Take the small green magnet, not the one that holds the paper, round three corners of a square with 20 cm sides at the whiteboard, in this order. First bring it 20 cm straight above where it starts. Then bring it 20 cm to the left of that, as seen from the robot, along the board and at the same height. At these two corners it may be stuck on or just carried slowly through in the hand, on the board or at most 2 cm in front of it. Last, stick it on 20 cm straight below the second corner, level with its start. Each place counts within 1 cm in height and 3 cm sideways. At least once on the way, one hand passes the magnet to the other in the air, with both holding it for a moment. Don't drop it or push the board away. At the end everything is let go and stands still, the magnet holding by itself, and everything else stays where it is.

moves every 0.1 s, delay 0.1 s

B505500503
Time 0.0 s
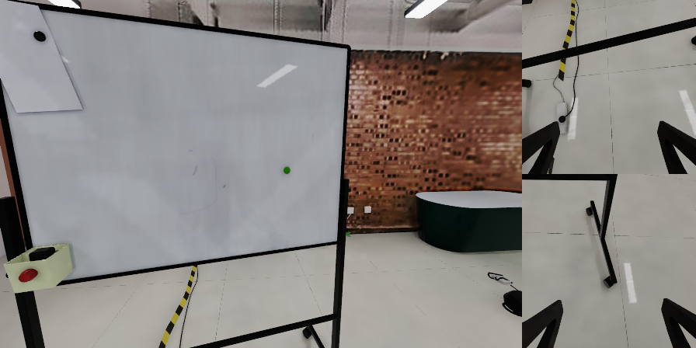C509 R590692365511562578599484498089e578660215 L443689369494560580599512499089e450660216 E500509

R497501500 B510500501
R497501500 B515500501
R498501500 B518500500
R497501500 B520500500
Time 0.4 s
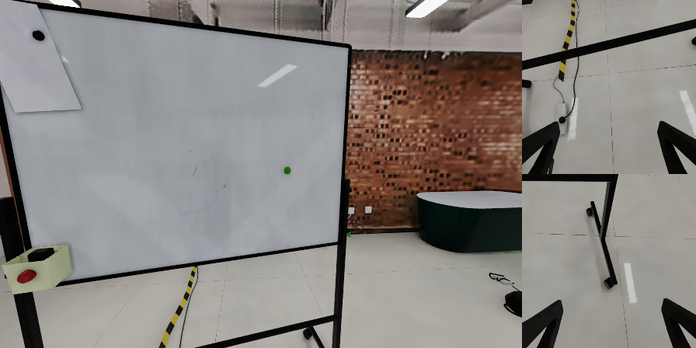C509 R590692366511562578599484498089e578660215 L443688369494560580599512499089e450660217 E500509

R497501500 B520500500
B520500500
B520500500
B520500500
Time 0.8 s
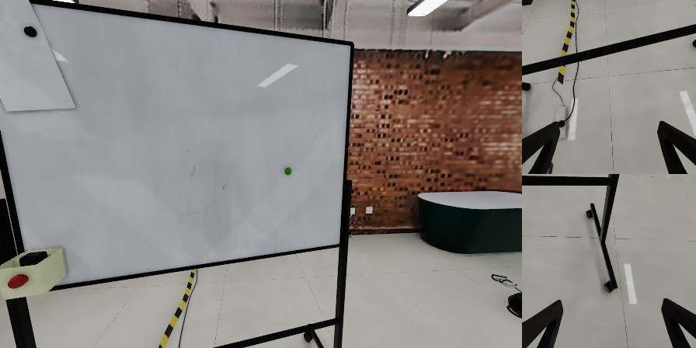C509 R593699369511562578599484499089e582667218 L446696371493560580599512500089e453667219 E500509

B520500500
B520500500
B520500500
B520500500
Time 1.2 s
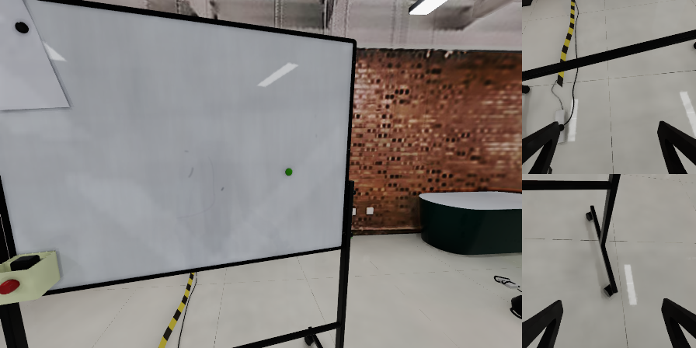C509 R590691369511562578599484499089e580659218 L443688370493560580599512500089e451659218 E500509

B520500500
B520500500
B520500500
B514500500
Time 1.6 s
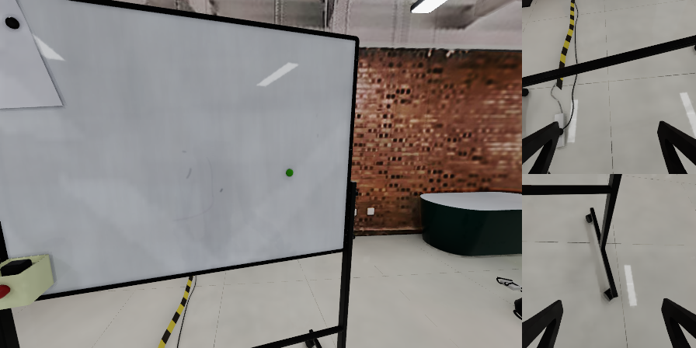C509 R589694370510562578599484500089e579662218 L442691371492560580599512501089e451663218 E500509

B509500500
hold
hold
hold
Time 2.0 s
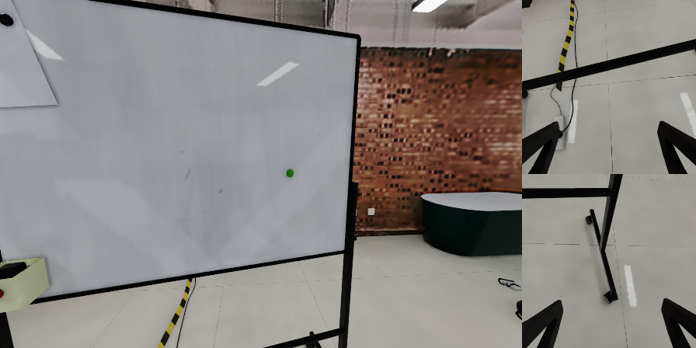C509 R591692369510562578599484500089e581660218 L444689370493560580599512501089e453660218 E500509

hold
R499496501 L501496500500501499500
R497492502501499500500 L503491501501501498500
R491475507504498501500 L510470502502503493500
R486459513506498502500 L516452503503505489500
R480442518507497503500 L521430506505507486500
R476433522508496503500 L523421508506508485500
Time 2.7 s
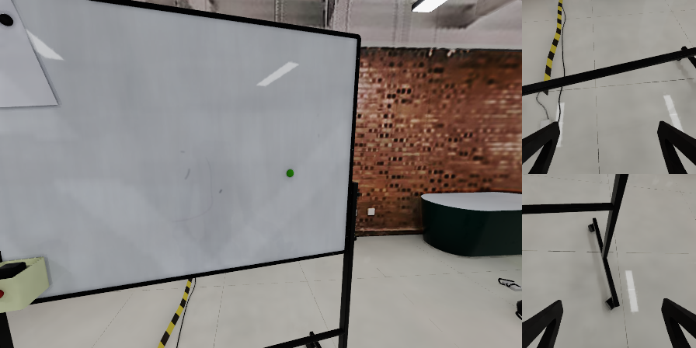C509 R588682372508558581599486501089e581660220 L449677370504558581600500495089e453660219 E500509

R474429523509496503500 L525414509507508483500
R475429523510496503500 L524413509507508483500
R475430521509496503500 L524415509506508484500e451491530
R475430521509496503500 L527415508506508484500e426484532
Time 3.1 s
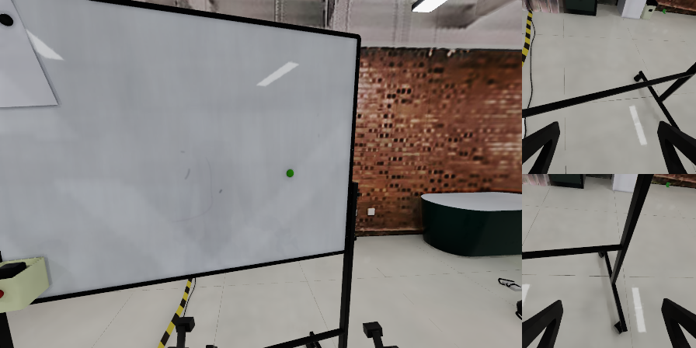C509 R579656380502549587599489504089e579660228 L458646373525548584596478484089e451660227 E500509

R476429522509496503500 L528410506505510483500e413477538
R475429522509496503500 L524396506505510482500e422474547
R475429521509496503500 L530381508507512479500e440472558
R475428521509496504500 L538370508508514477500e459471566
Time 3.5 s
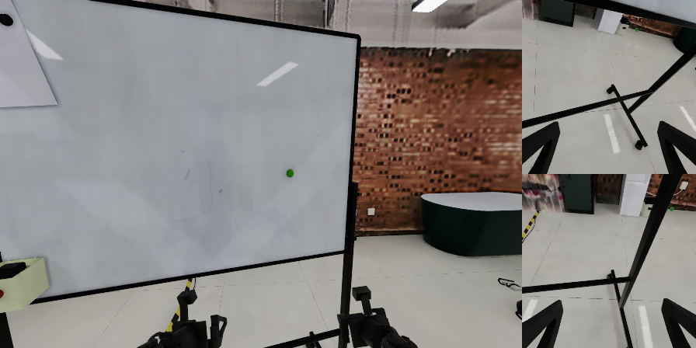C509 R569630388496539592599492508089e577658241 L466624375539539583589463476089e436656236 E500509

R475428522509496504500 L537370508508514477500e476471570
R475428523509496503500 L535373509509513477500e494472572
R473427525509496503500e493481549 L535378511509512477500e508472573
R473428528509496503500 L533381514508512478500e515469574
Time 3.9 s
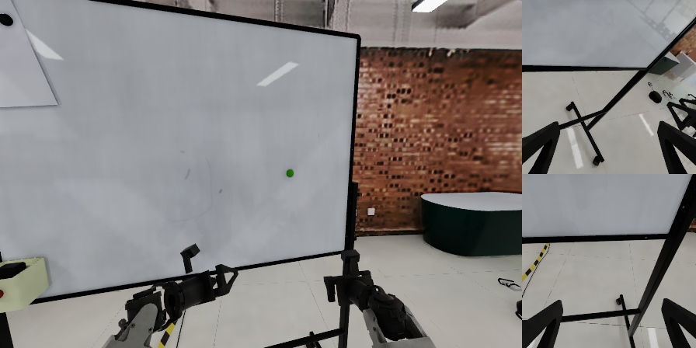C509 R560603396489528595599496513089e572653258 L476589378557521579574446461089e428648254 E500509

R475429530509496503500 L533383516508512478500e519465575
R476429530509496503500 L532382518507512477500e521460575
R474428529509496503472 L533379519508512476472e521454575
R472428529509496503472 L534375519508512476472e522448574
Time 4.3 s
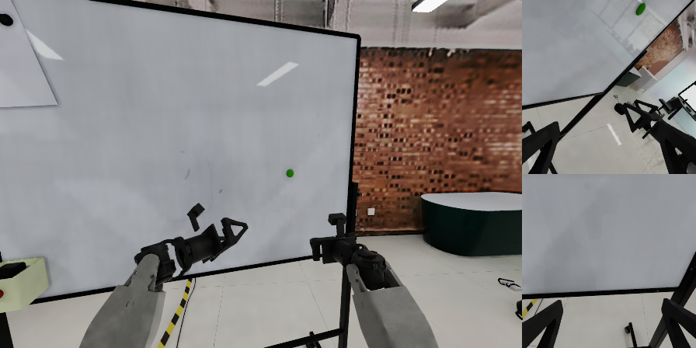C509 R550577407483516597598498517083e568643276 L485559382568502573556434450083e432639274 E500509

R472428529508497503484 L534373520508512476484e522442573
R472429529508496503500e493458546 L534371520507512476500e523436572
R474433527507497502500e497458543 L533373520507511478500e522432568
R478437526506498501500 L532376519506510480500e522429564
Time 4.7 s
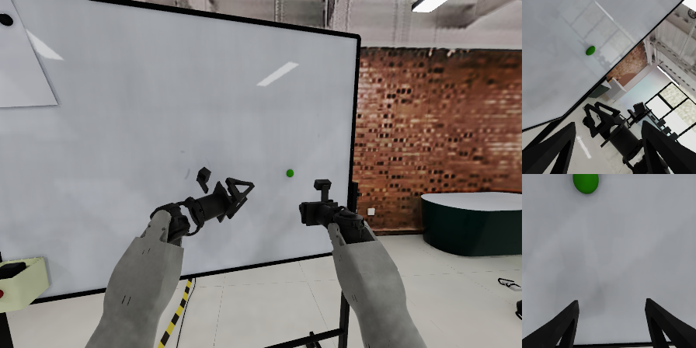C509 R538551418477506597597500523060e562629293 L492530388573484566537428441060e437627291 E500509

R486446524505499501500 L529387518506508484500e519430557
R486455521504499501500 L526397517505507486500e516432550
R488469515e503473519 L520416515504505490500e510441539
R491480512e508480515 L515435512503503494500e504451529
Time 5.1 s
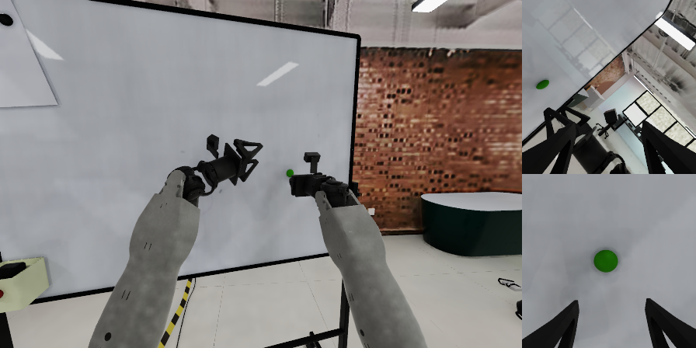C509 R532532426476499597597500524060e560615305 L499504394575471560522426436060e441612304 E500509

R497490507 L508459507502502497500e498468517
R504495505 L502480502
R504499502 L500498500
R503501502e507499501 L499504503
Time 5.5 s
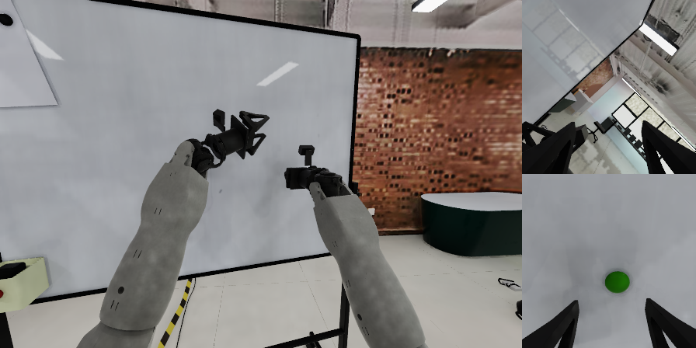C509 R528528428474499597597500526060e562611308 L503488395575465556516428432060e442600311 E500509

R503501501e507499501 L500504502
R504501501 L500502501
L500502501
L500502501
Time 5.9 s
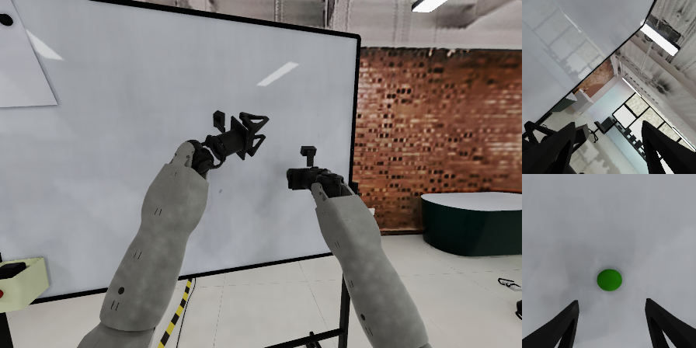C509 R531528429476500597597500524060e563610308 L503489395575465556517428433060e442600311 E500509

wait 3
R498501506
R496502511
R495502517
R494501520e507487508
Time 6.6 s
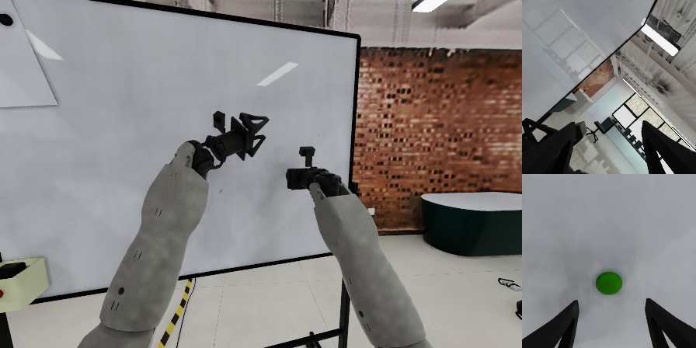C509 R530529432476500597597500524060e563609309 L503489395575465556517428433060e442600311 E500509

R493500518e508487508
R495500515
R503499510
R503500506
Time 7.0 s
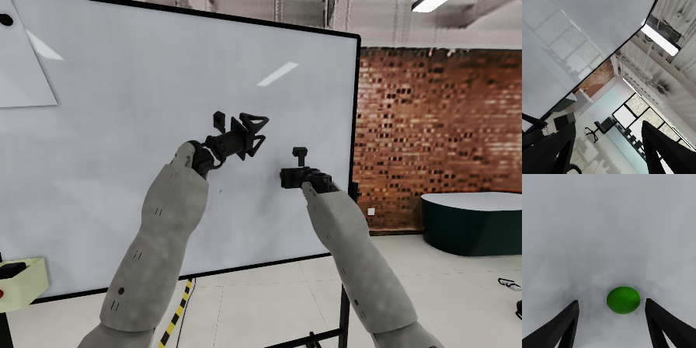C509 R525529438474500597597500526060e564605311 L503489395575465556517427433060e442600311 E500509

R502500502e508498501
R502500501e508499501
R503500500
R502500500
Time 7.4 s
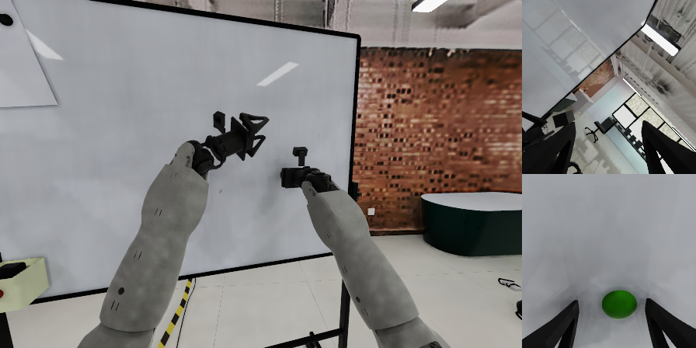C509 R526529439475500597597500525060e566604312 L503489395575465556517427433060e442600311 E500509

hold
hold
R501500501500500500489
R501501502500500500489
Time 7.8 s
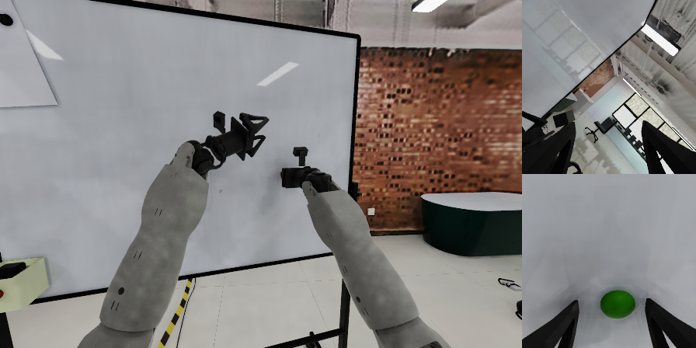C509 R526529439475500597597500525058e566604312 L503489395575465556517427433060e442600311 E500509

R501500502500500500469
R501500501500500500476
R502500501500500500488
R502500501500500500495
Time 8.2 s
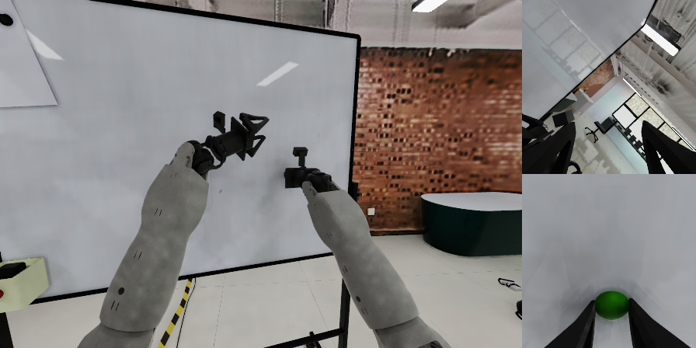C509 R526529439474500597597500526030e566604312 L503489395575465556517427433060e442600311 E500509

R502500501500500500495
R502500501500500500495
R502499498500500500505
R502499496
R502484495
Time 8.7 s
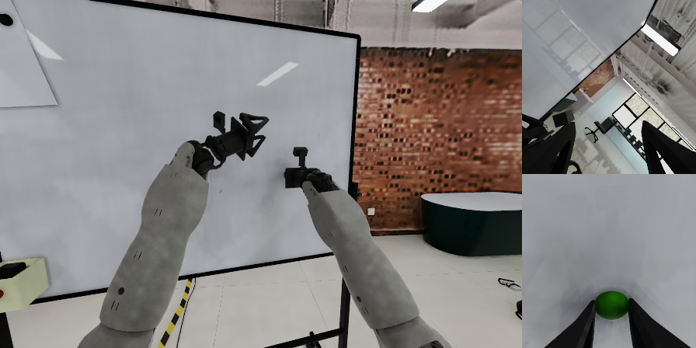C509 R526529439474500597597500526030e567603312 L503489395575465556517427433060e442600311 E500509

R502469494e508482509
R501445494e506465516
R502427496
R500423497
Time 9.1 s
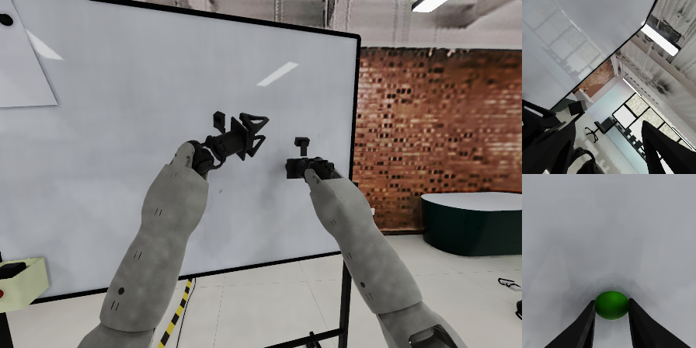C509 R528518438475501597597500525030e568596316 L503489395575465556517427433060e442600311 E500509

R496424496
R494435497
R494443497e501452510
R495457498e505462507
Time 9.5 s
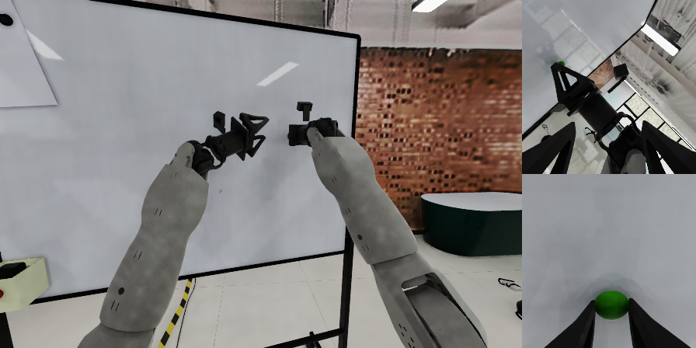C509 R528491438475499597597500525030e566576322 L503489395575465556517427433060e442600311 E500509

R499467498
R501479498
R500491500
R498499500e506495501
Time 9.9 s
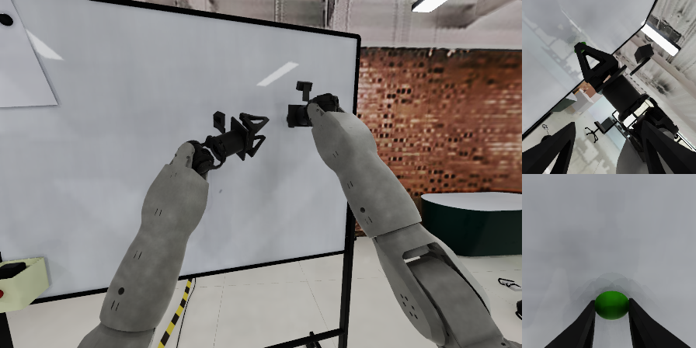C509 R527478437475498597597500525030e567565324 L503489395575465556517427433060e442600311 E500509

R498501500e506497500
hold
hold
R498499499
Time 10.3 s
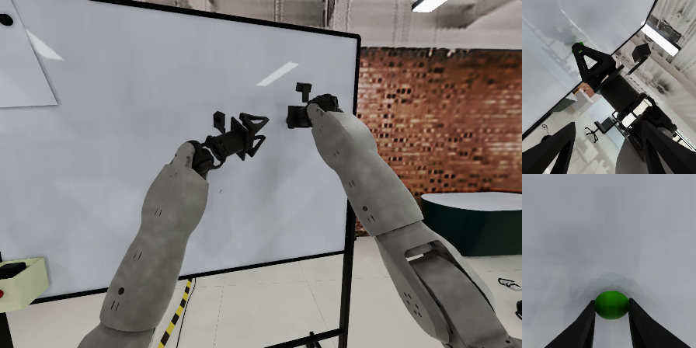C509 R527479438474500597597500526030e569565324 L503489395575465556517427433060e442600311 E500509

R498500499
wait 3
R498501495503496499500
R497501490507491498500
R499503482513483496500
R502511480516478494500 Le488497499
R505515477519474493500e563521488 L501500501e487495500
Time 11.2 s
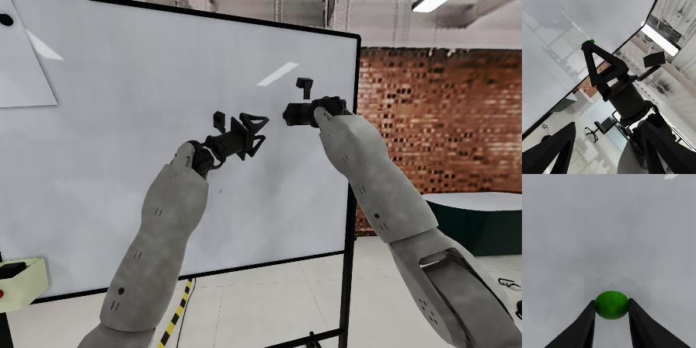C509 R522476430455487588589492544030e577568323 L504489396575465556516427433060e442600311 E500509

R507514475521472493500e556515487 L500498502
R503511472523470493500e541509489 L506491506
R502509473522471493500 L517490510
R501510480518475494500 L526491515
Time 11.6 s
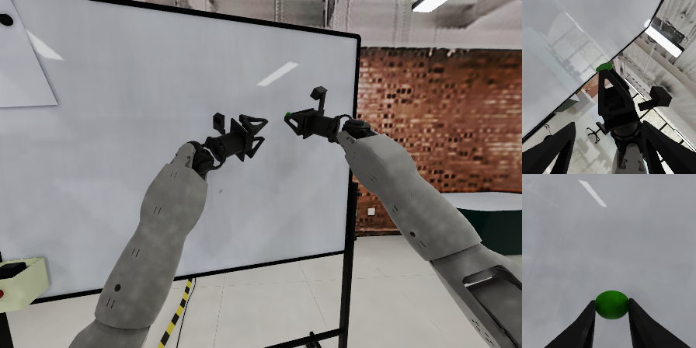C509 R522479418422470555563465569030e595573319 L503490398574466558518427434060e440598312 E500509

R497509482516477495500 L531490516
R496503485513481496500 L529489516
R496498488511485497500 L526488515
R495497492508489498500 L521490512
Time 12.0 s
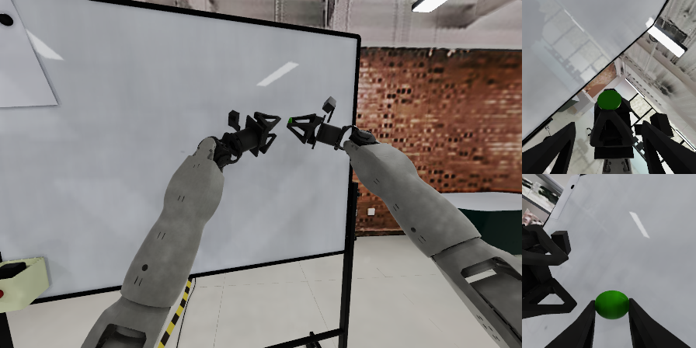C509 R522484411407469522536445575030e596570320 L513487405575467557518427434060e446593315 E500509

R495498495505492499500 L519492510
R496500499502496500500 L513495506
R497500500 L509496504
R498500500 L506497501
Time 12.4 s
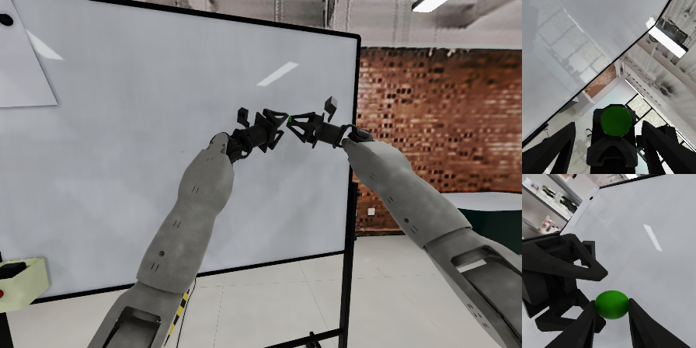C509 R521483409405469511528439574030e593567321 L519485409575466557517427434060e450589317 E500509

R498500500 L504499501
R498500500 L503499499
R498500499 L503499500
L503499499
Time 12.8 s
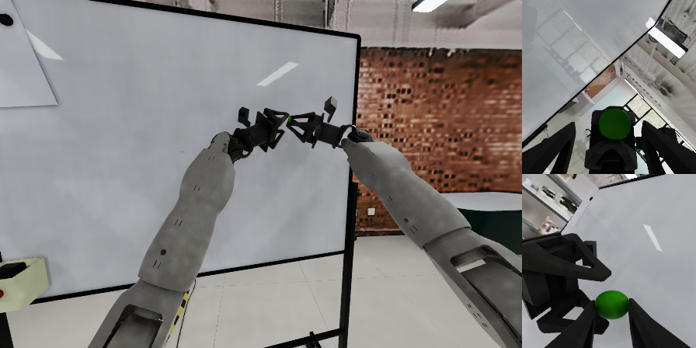C509 R520483409405469511528440575030e593567321 L519484410575466557517427434060e451588318 E500509

L502499499
L502499499
hold
hold
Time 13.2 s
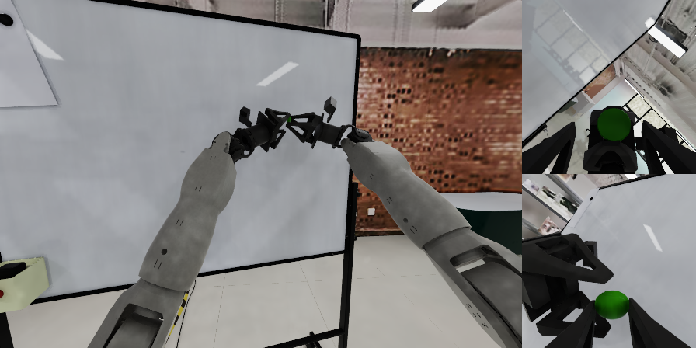C509 R520483409405469510528440575030e593567321 L520484410575466557517427434060e451588318 E500509

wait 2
L503499501
L506496503
L505495503500499500485
L505495502500499500485
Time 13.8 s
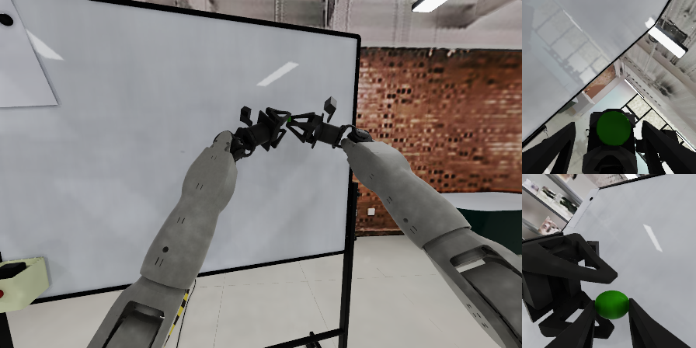C509 R520483409406469510528440575030e593567321 L521483410575466557517427434057e451587318 E500509

L503498501500500500471
L502500500500500500480
L500502501499500500490
L501501501500500500495
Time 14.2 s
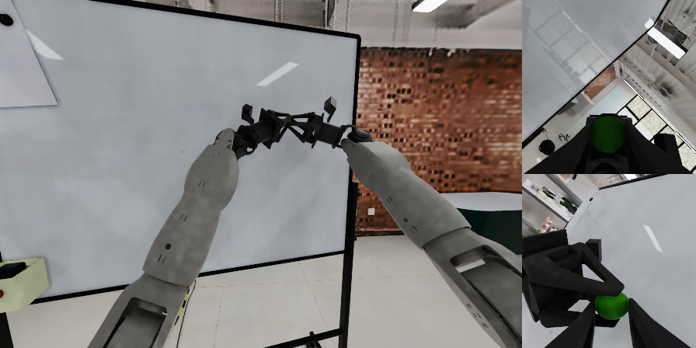C509 R520483409406469510528440575030e593567321 L522482410574466557517427434030e452586318 E500509

L501501501500500500495
L501501501499500500495
L500502501500500500505
L501501500
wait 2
R500500500501500500532 L500501500
R500500500501500500532 L499501500
R500501500500500500521 L489500497
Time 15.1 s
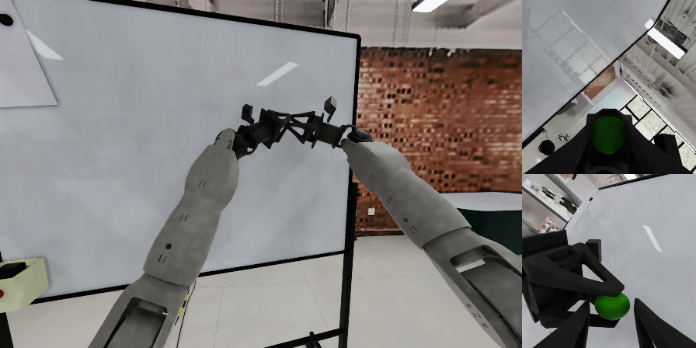C509 R520483409406469510528439574049e593567321 L522482411574466557517427434030e452586318 E500509

L479500494
R494501499 L470500492
R487501497 L462501493
R476501493 L465502495
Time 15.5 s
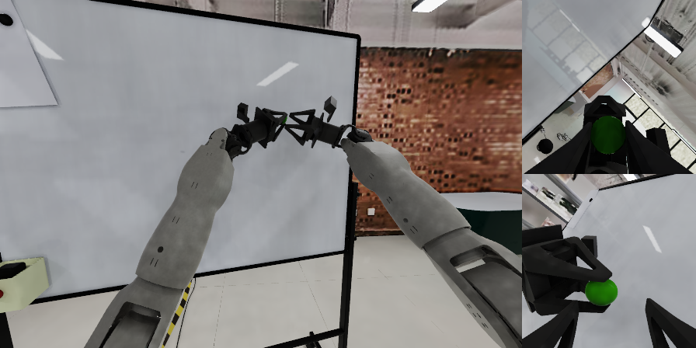C509 R520482409406468510529439574060e593567321 L516481408575465556516427433030e449587318 E500509

R469503491 L473503495
R470505491 L484502496
R473505492 L490502497e484499497
R483504495 L495502498e486498498
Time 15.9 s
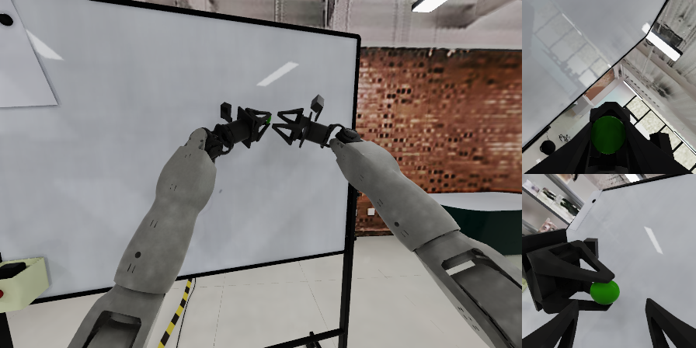C509 R509482406406468510528439574060e590568321 L506481406574465557517427433030e443589316 E500509

R489503497 L498501499
R495502500 L494498500
R498502501 L496497499
L497498499
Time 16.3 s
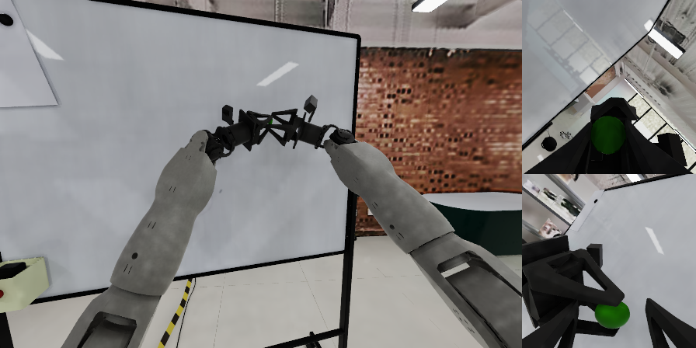C509 R505483404406468510528439574060e588569322 L507483406575467557517427434030e441589316 E500509

R500502501 L497498499
L497498499
R500502501 L498498499
hold
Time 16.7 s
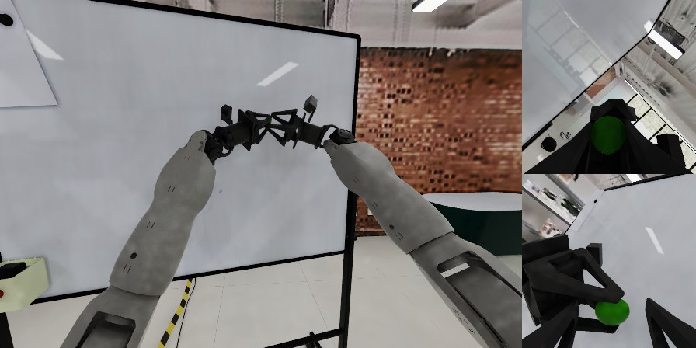C509 R505483404406468510528439574060e588570322 L507483406575466557517427434030e441589316 E500509

hold
hold
hold
R500500500500500500484
R500500500500500500484
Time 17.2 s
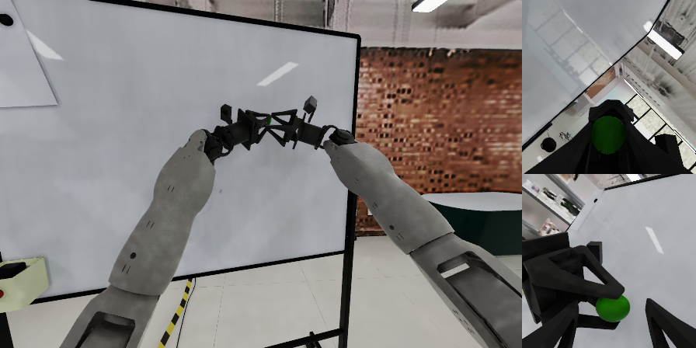C509 R505483405406468510528439574057e588570321 L507483406575466557517427434030e440589316 E500509

R500500500500500500471
R500500500500500500481
R500500500500500500491
R499500500500499500495
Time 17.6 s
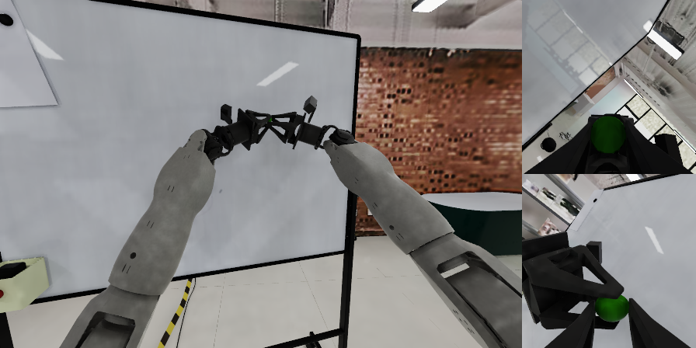C509 R505483405406468510529439574030e588570321 L507483406575466557517427434030e440589316 E500509

R500500500500499500495
R499499499501499500495
R499500499500500500505
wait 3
L500501499500500500532
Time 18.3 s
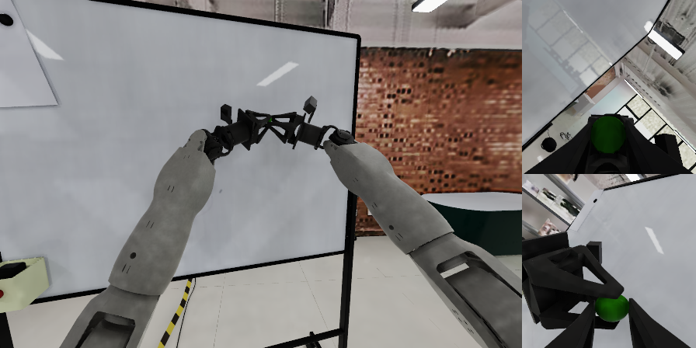C509 R505483405406468510528440574030e588570322 L507483406575466557517427434030e440589316 E500509

L499501499500500500532
L493504495499500500521
L486507492
R499500502498503500500 L475512485e475514489
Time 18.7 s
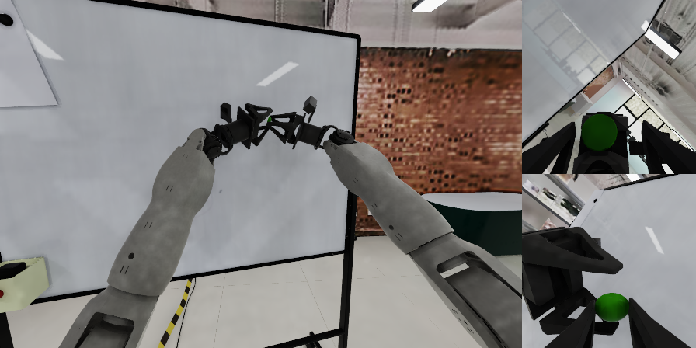C509 R505483405406468510528439574030e588570321 L506481404575465556516427433060e439589315 E500509

R497499503496506501500 L469521483e469520484
R490498508490515503500 L462525479
R485499514484522505500 L458526477
R478500516480527506500 L461526476
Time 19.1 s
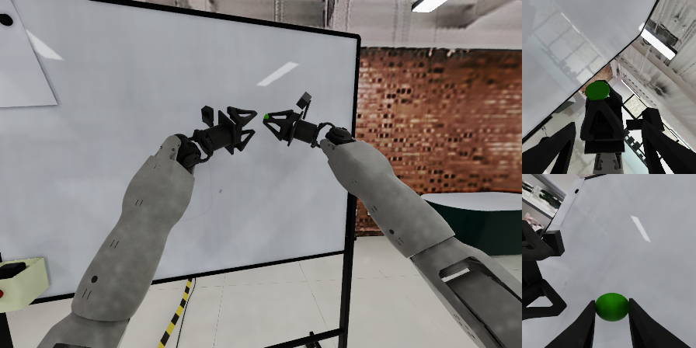C509 R502481408410467529543449575030e587572321 L493486395575464556515427433060e429596309 E500509

R474499517478530506500 L464527477
R468496514479527506500 L469525481
R472495504487516504500 L483517490
R471493506487517505500e446495503 L485515492
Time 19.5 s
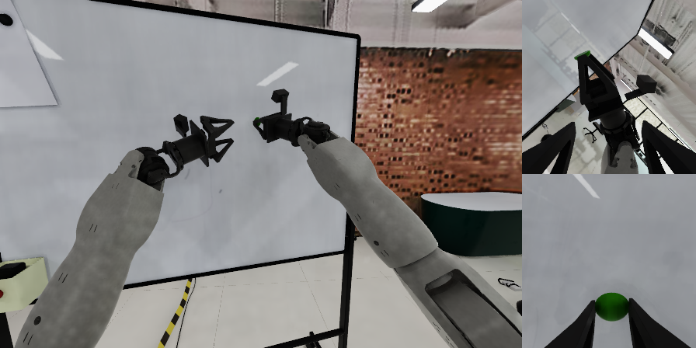C509 R494483416432476569573474563030e578575322 L480493385574464557516427433060e419604301 E500509

R479491514484524506500 L483514488
R477491520480529507500e424477500 L480514485
R466492512481524506500e426470498 L482517491
R464493510482521505500e431466495 L485514493
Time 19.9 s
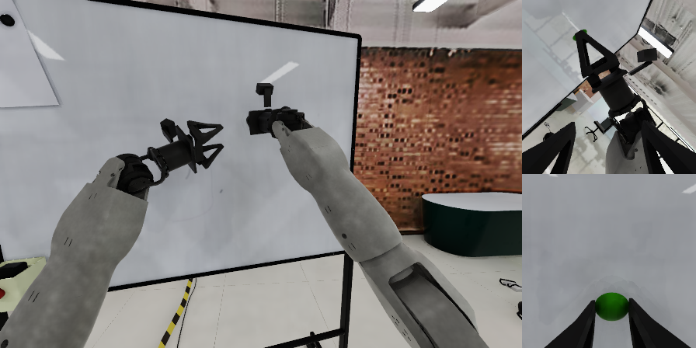C509 R490480422456485588590489543030e560572322 L474496380574465557516427434060e414607296 E500509

R470493507486516504500e448467495 L491510495
R478492504491511503500e466472496 L495508496
R487493501496504501500 L497506499
R498497503 L498505500
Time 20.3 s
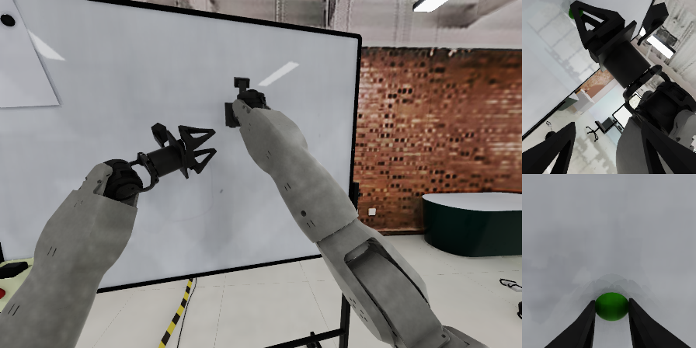C509 R479478424473498596596499527030e543562321 L470498378574465557517427434060e411609293 E500509

R505501505 L499504501
R505503504e509497502 L499504500
R504501502e509497502 L499504500
R506500503 L499503501
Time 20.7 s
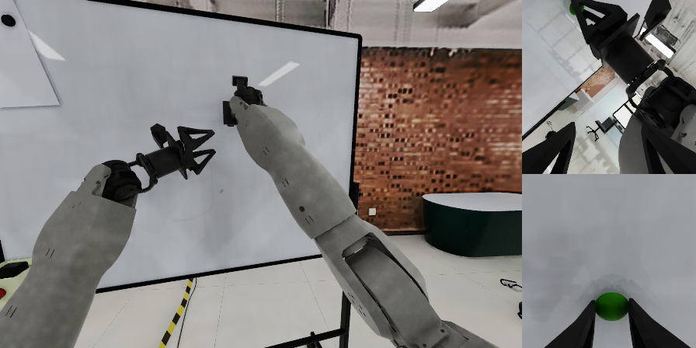C509 R478479425474500596596499526030e543560321 L470499378574466557517427434060e411610293 E500509

R504497501
hold
hold
hold
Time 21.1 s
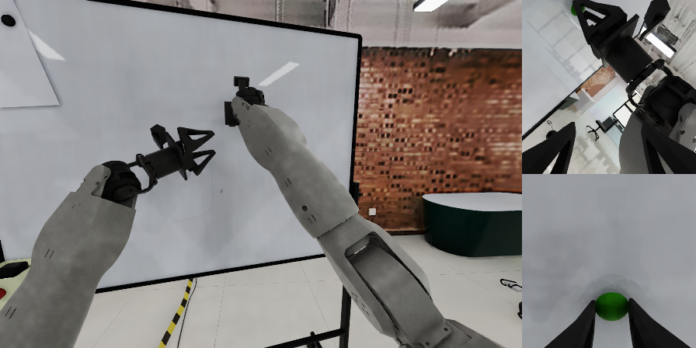C509 R480478425474500597597499526030e544560321 L470499378575466557517427434060e410610292 E500509

hold
hold
hold
hold
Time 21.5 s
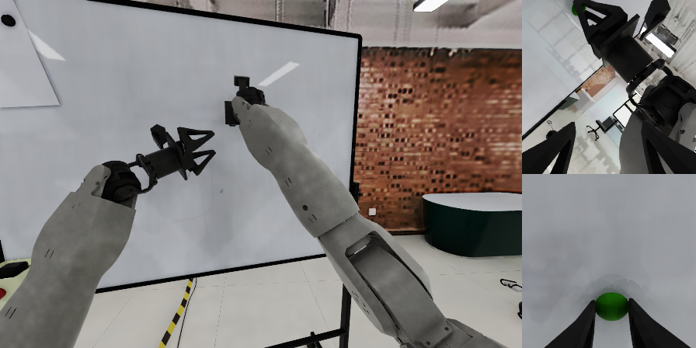C509 R480478425475500597597499525030e544560321 L470499378575466557517427434060e410610292 E500509

R500511500
R500521500
R500541501
R500559503e524539500
R502572504e530544499
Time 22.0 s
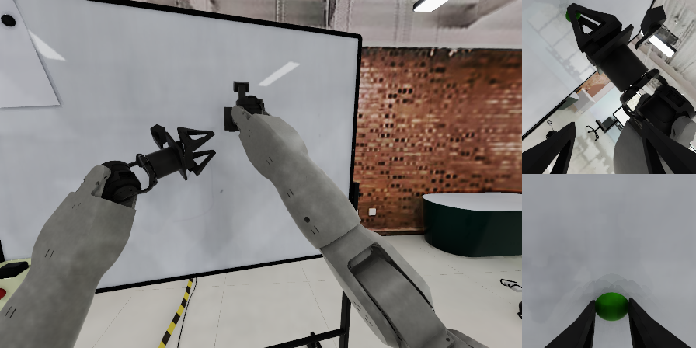C509 R479485423474498597597500526030e547566321 L470499378575466557517427434060e410610292 E500509

R507572505
R511564505
R504561502
R499554500e517530493
